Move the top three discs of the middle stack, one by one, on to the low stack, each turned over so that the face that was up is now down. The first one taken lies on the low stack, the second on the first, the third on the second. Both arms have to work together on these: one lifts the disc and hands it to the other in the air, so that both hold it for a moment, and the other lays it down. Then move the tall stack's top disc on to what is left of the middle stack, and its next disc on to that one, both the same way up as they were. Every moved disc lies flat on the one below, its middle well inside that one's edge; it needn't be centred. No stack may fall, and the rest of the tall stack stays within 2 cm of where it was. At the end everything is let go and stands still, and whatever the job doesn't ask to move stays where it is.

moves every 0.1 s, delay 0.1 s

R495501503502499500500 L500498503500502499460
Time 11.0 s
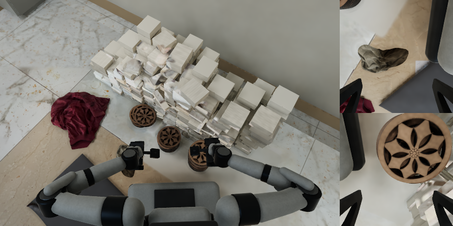C566 R555778317501600503496497600089e611691265 L465782312501600499502498400089e411694259

R489502506504499500500 L500496506501504499460
R489502506504499501500 L499497504500503499461
R487503504503498501500e494499509 L498498504501503499481
R486503505504498501500e493498511 L498496507501505499500e504487499
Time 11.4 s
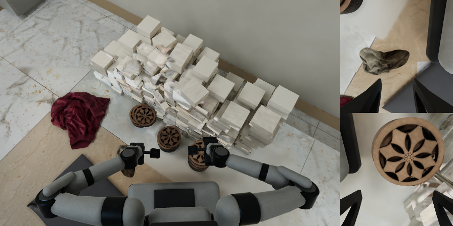C566 R552779318500600506496494600089e610693266 L466782313504600498498498400037e411693258

R484501510506497501500 L498495509501505499500e504485500
R485499513507498501500 L498493511502505499500
R487503509505499500500 L502493511503506498500
R486504509505498500500 L500495508502505499500
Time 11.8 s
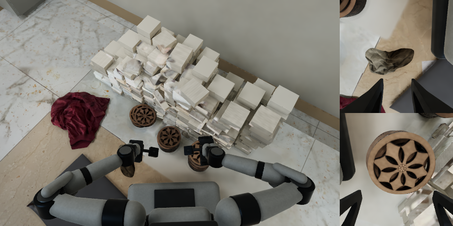C566 R547779321499599512494488599089e608693270 L465780315505600500491500400035e411689258

R490503506504498500500e493499510 L499496506501503500500
R490504504503499500500e493498509 L498495507501503499500
R488501508505499500500 L499495508501505499500e503490499
R483500512507497501500 L497495508501505499500e504489499
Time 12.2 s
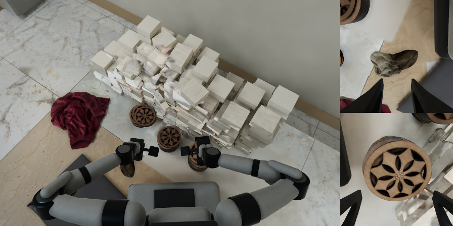C566 R543780322499599516493484598089e606694273 L465779318507600501485502401035e412688257

R485502510506498501500 L499494508502505499500
R486503509505498501500 L502493509502505498500
R486504508505498501500e491505512 L500495509501505498500
R485503510506498501500e490504512 L499494510501505498500
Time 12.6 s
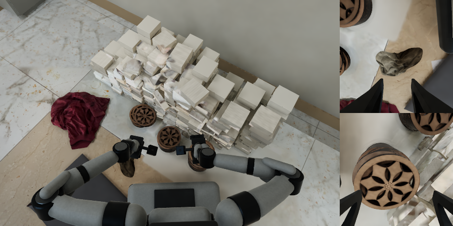C566 R537781325497597523490476597089e603697277 L465777321509600502478504403035e412686257

R489502506504499500500 L500496505501504499500
R488501507504499500500 L499496505501504499500
R488504507504499500500 L498496507501505499500
R485505508505498501500 L497495509501505499500
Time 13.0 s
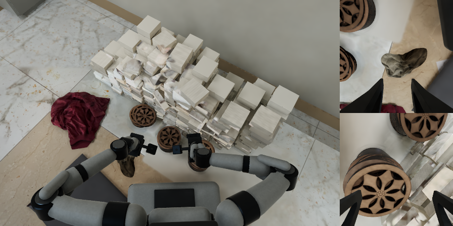C566 R533781328496596529489471595089e601699281 L465776323512599503471506404035e412685257

R485505507505498501500 L497495508501505499500
R486505508505498500500 L498495507501505499500
R485505508505498500500 L497496507501505500500
R485505507505498501500 L498496507501505499500
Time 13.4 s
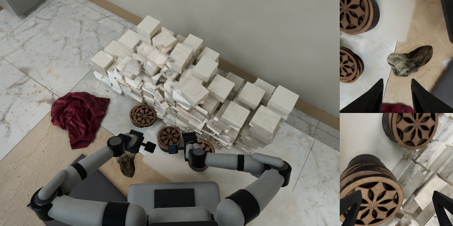C566 R527782331495594535488465593089e598703284 L465774326514599504465508407035e412685257

R488505505504499501500e491504508 L499497506501504499500
R490507505504499500500e490504509 L499496506501503499500
R488508506504498500500 L499497505501504499500
R485507508505498501500 L498496507501505499500
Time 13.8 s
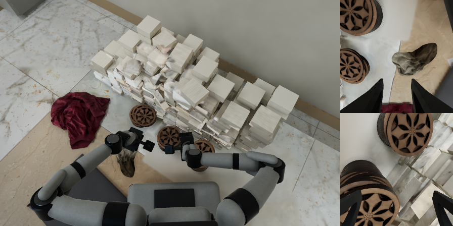C566 R523784333493592539487460591089e594706287 L465772329516599505460511409035e412685257

R487510506504498501500 L498497506500505499500
R487510506504498500500 L498497506500504499500
R487510506505499500500 L499498505501504499500
R486510506505499501500 L500498505501505499500
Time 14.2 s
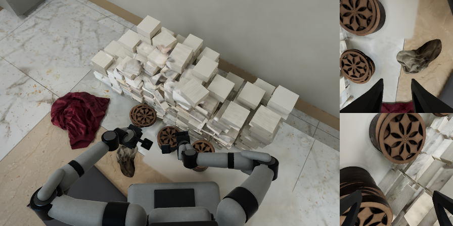C566 R518787335492589544485455588089e591710289 L463770331517598506454513412035e412685257

R487511505504498501500 L500498506501505499500
R491507504503498500500 L500498504
R491508503503498500500 L500499503500503500500
R490511504503499501500 L501498505500505499500
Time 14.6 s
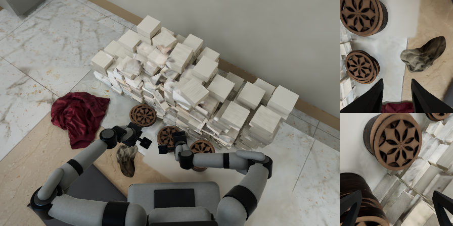C566 R515790337491587548484451586089e588714291 L463769333519598506450515415035e412685258

R490515504503499501500 L500497507500506499500
R489515503502498501500 L500497506500506499500
R489513504503498501500 L500497506501505498500
R489513504503498501500 L500497507501505498500
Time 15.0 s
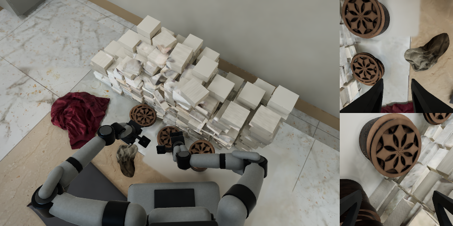C566 R512794339491586551484448584089e585718292 L463767336521598506444517419035e412685259

R489514503503498501500 L500498507501505499500
R490512502 L501498505500505499500
R493512500 L501498504500505499500
R495511500 L500498506500505499500
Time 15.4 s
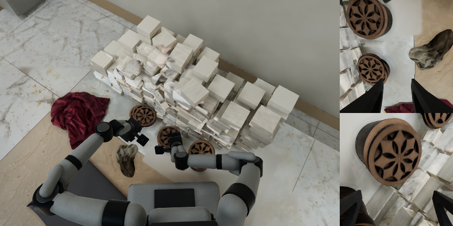C566 R510799341490584553483446583089e583722292 L463766339523597506439519423035e412686260

R496512500 L500498506501505499500
R496511500 L500498506501505499500
R496510500 L500498505500504498500
R496509500 L500498505500503499500
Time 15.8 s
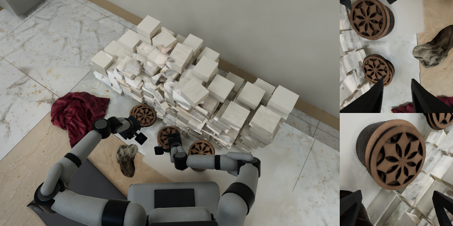C566 R509803341490584553483446583089e582725292 L463765341525597506434521428035e413687262

R496508500 L501499503500503499500
R496507500502499500500 L502499502500504499500
R496506500 L501499503500503499500
R496507500 L500499503500503500500
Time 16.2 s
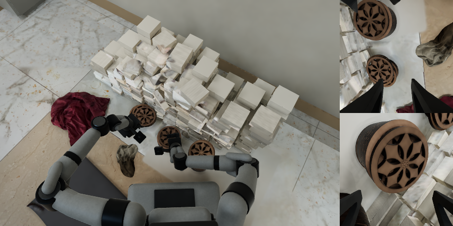C566 R509805341490584554483445582089e581726292 L463764343527596506432523430035e413688263

R497506500
R497505500 L500500502500503499500
R497505500 L500499503500503499500
R497506500 L500499505500503499500
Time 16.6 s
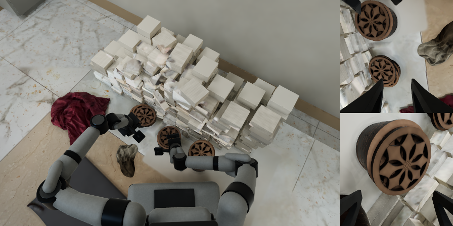C566 R509807341490584554483445582089e580728291 L462763344528596505430524433035e413689264

R496506500 L501499504500504499500
R496505500 L501499504500504499500
R496505500 L500499503500503500500
R497505500 L500499503501503500500
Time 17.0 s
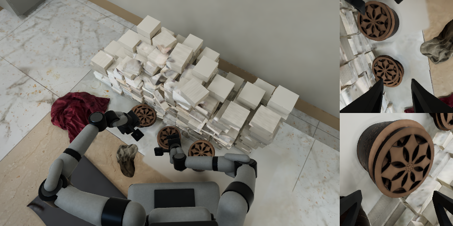C566 R509809341490584554483445582089e580729291 L462762346529595505427525436035e414690266

R497504500 L500499502
R497502500 L500500502500502499500
R496500501
R496500501
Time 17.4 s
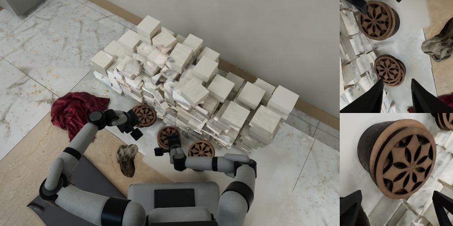C566 R509810341490584554483445582089e580729291 L462761347530595505426526439035e414690266

R496500501 L502501499
R497500501
hold
hold
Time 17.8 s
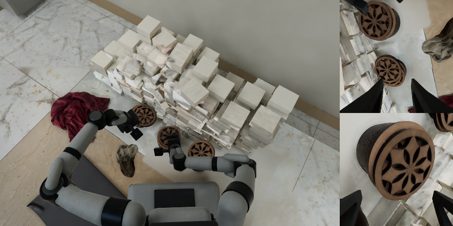C566 R508810342490583554483445582089e579730291 L462761347530595505425527439035e414691267

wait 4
R499506499
R498513499
R498515498
R498514499
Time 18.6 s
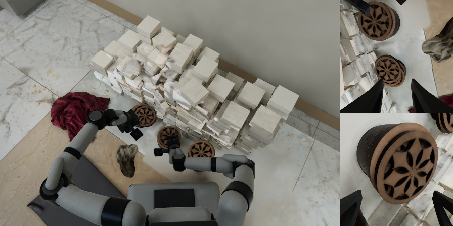C566 R508813342489583554483445581089e578731291 L462761347530595505425526439035e414691267

R498513500
R499514500500500501500
R499514500
R499514501
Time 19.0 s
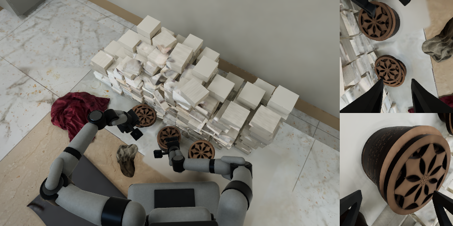C566 R507819341489583554482445581089e577735290 L462761347530595505425526439035e414691267

R499513502
R499512503
R500513503
R500508503
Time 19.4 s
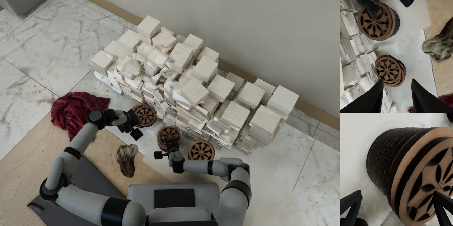C566 R507825341489583554482445581089e575738289 L462761347530595505425526439035e414691267

R500505500
R501506497
R503507492
R504507486
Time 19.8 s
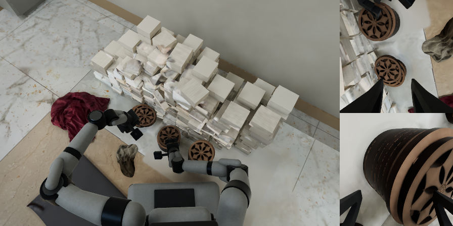C566 R507826342488582556482442580089e574739288 L462761347530595505425526439035e414691267

R504506482
R506506480
R507506480497500499484
R507505481497501499484
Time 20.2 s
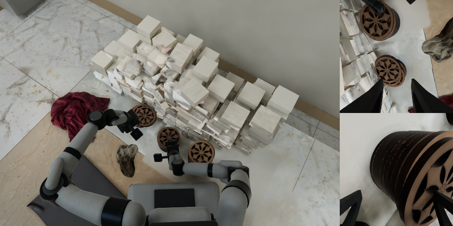C566 R507826338487581557483442579086e576740287 L462761347530595505425526439035e414691267

R506504488497501499474
R505504494496501499484
R505504496496501499474
R506505495495501499483
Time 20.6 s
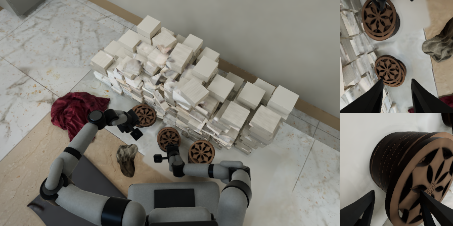C566 R506824338486580558483440578053e577740287 L462761347530595505425526439035e414691267

R506500492495501499460
R507497489495501499460
R507494488495501498462
R508495488495501498467
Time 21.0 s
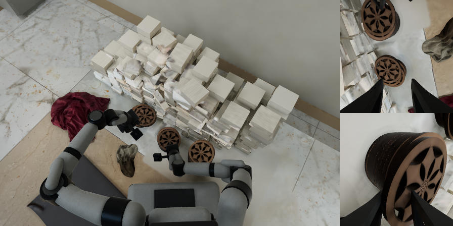C566 R506820338486580559483440578033e578738288 L462761347530595505425526439035e414691267

R508501488495501498469
R508501489495501498472
R507498490494501498473
R507494491495501498474
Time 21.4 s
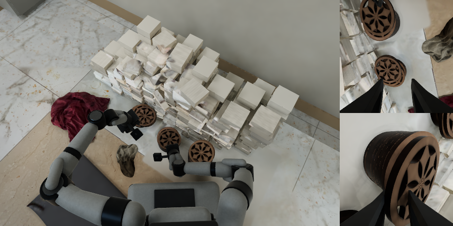C566 R506816338486580558483440578027e579735288 L462761347530595505425526439035e414691267

R507492493496501499474
R507493492496501499476
R507495493496501498478
R505494496496501498479
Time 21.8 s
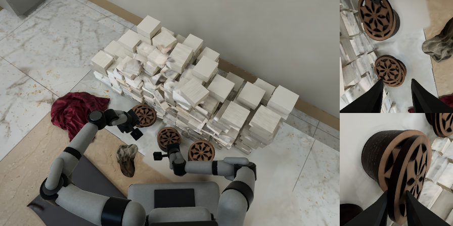C566 R507810338486580558483440579021e580732289 L462761347530595505425526439035e414691267

R504493498496501499481
R504491500496501499481
R504491501496501499482
R504489503497501499490
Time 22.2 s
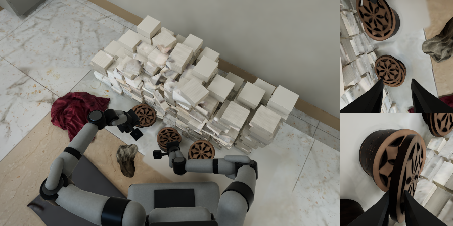C566 R506806338487581557482442579017e581729290 L462761347530595505425526439035e414691267

R503489504
R503493502498501499485
R503494502497501499487
R503493502497501499488
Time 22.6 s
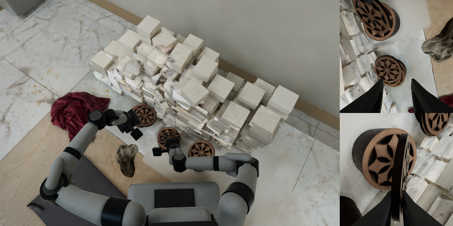C566 R506802341487581557482442579012e581726292 L462761347530595505425526439035e414691267

R502490505497501500489
R501489505497501500489
R502490505497501500491
R501487507499501500491
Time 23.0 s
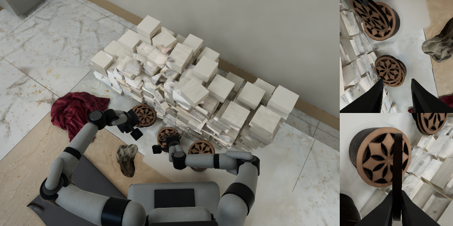C566 R506798343487582555482443580010e581723293 L462761347530595505425526439035e414691267

R501490506499501500491
R499486506501500499491
R498484505501498498491
R498481504502497498491
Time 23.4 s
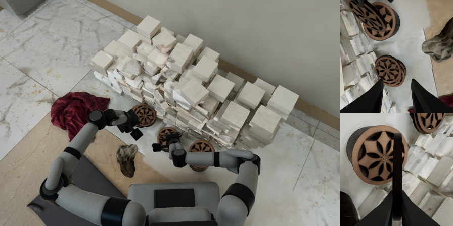C566 R506795345488583555481444580009e580720294 L462761347530595505425526439035e414691267

R497486502501498498491
R496490499503494495491
R495492497505489491491
R493490498507486489491
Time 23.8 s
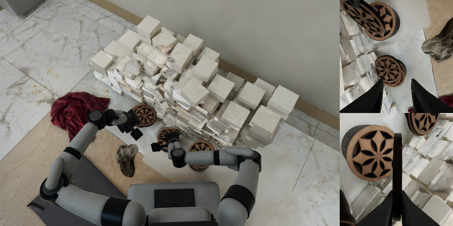C566 R505791344489581557473442577009e579715296 L462761347530595505425526439035e414691267

R492488502509486488491
R491488502510486488491
R491489500509486488491
R491488501509486488491
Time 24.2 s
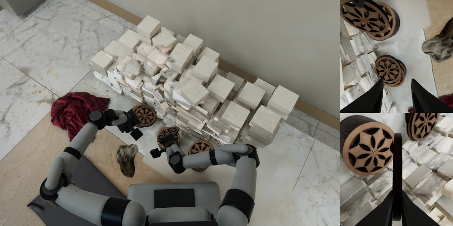C566 R502788343489576565449440562009e573706298 L462761347530595505425526439035e414691267

R491488501509485488491
R490489501509485488491
R491490500509485488491
R491489500509486488491
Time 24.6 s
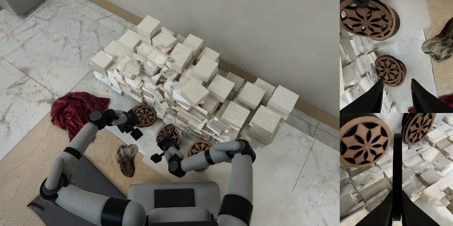C566 R499786342486569571429443541009e566698299 L462761347530595505425526439035e414691267

R491489500509486488491
R490489501509486488491
R491489500509485488491
R491489500509485488491
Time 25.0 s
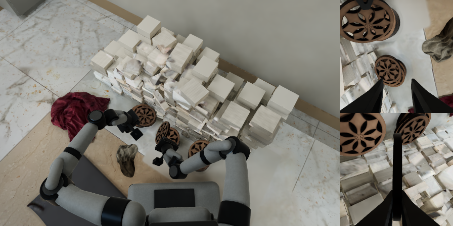C566 R496783341482563576414452518009e558691300 L462761347530595505425526439035e414691267

R492490500509486489491e484485497
R495492502506492493491e492493498
R496494500505493493491
R497494500506491491491
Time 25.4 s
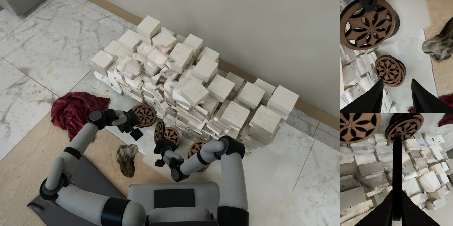C566 R493780340476557578407462499009e552686299 L462761347530595505425526439035e414691267

R495493500506491492491
R495492502506493493491
R496494501506493493491
R497494501506493493491e495495498
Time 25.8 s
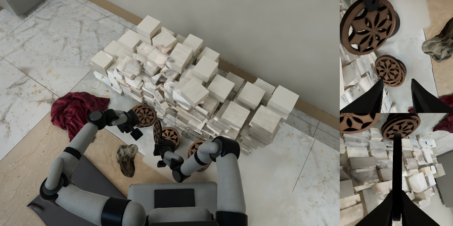C566 R491779339472554579405473485009e548682297 L462761347530595505425526439035e414691267

R497494501505494495491e500496498
R499495501504495495491
R501496502504495494491
R497494501505494494491
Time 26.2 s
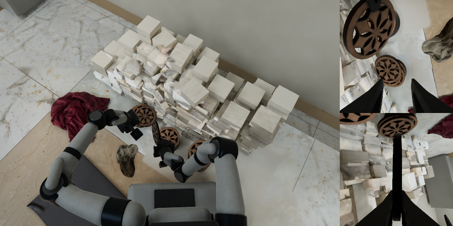C566 R489778339468552579405481474009e546681297 L462761347530595505425526439035e414691267

R495494501505493494491
R499496502504496495491e504498499
R499495503504497496491e507498500
R501495503504497496491
